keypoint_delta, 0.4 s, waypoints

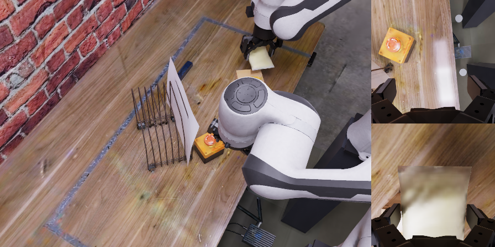R 256 861 836, 0 100 1, 98 0 20, 78. L 125 754 410, 8 97 23, 84 6 -55, 85. Camera 996, 0 84 54, 100 0 0

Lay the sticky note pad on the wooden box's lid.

R480496447539499513463499480 L500500499500500501500500501
